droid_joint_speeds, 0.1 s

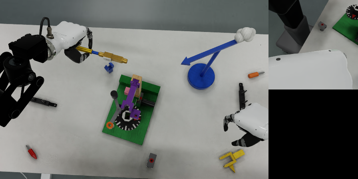R joints 96 -82 -7 111 -76 30 14, 309 -239 213, -35 51 -78, 88 46 -10, 32, tips -42 128 184, -42 178 195, -48 131 147, -67 136 137, -87 143 129. L joints -77 37 -20 -68 79 -25 12, 537 160 208, -4 -47 -88, 97 -23 8, 14, tips 18 115 195, 17 167 199, 28 130 154, 49 134 148, 71 139 144. Camera 195 9 956, 30 2 -96, 6 -100 0

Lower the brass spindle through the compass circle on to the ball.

[-0.11, 0.34, -0.07, -0.29, 0.95, 0.14, -0.43, 0.59, 0.000, 0.000, 0.000, 0.000, 0.000, 0.000, 0.000, 0.000, 0.000, 0.000, 0.000, 0.000, 0.000, 0.000, 0.000, -0.46, -0.06, -0.06, -0.25, 0.00, -0.38, 0.02, 1.00, 0.000, 0.000, 0.000, 0.000, 0.000, 0.000, 0.000, 0.000, 0.000, 0.000, 0.000, 0.000, 0.000, 0.000, 0.000]
